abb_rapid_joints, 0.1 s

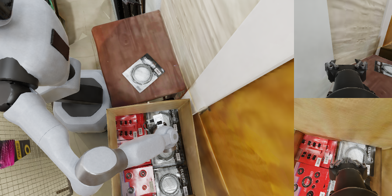R joints -143 -50 67 76 37 7 -49, 474 -264 -133, -8 26 -96, 95 31 1, 11. L joints 101 -61 -72 -134 -41 34 21, 418 331 154, 92 -26 -30, -27 -96 1, 90. Camera 422 -354 976, 0 22 -98, 100 -2 0
T_ROB_R: MoveAbsJ [-143.5,-50.0,67.3,75.8,37.3,7.0,-48.8], vmax, fine, tool0;
T_ROB_R: g_MoveTo 11.2;
T_ROB_L: MoveAbsJ [100.6,-60.9,-71.9,-134.5,-40.6,34.2,20.6], vmax, fine, tool0;
T_ROB_L: g_MoveTo 89.8;

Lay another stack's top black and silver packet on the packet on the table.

T_ROB_R: MoveAbsJ [-141.3,-48.5,67.0,77.4,37.0,7.0,-50.0], vmax, fine, tool0;
T_ROB_R: g_MoveTo 0.0;
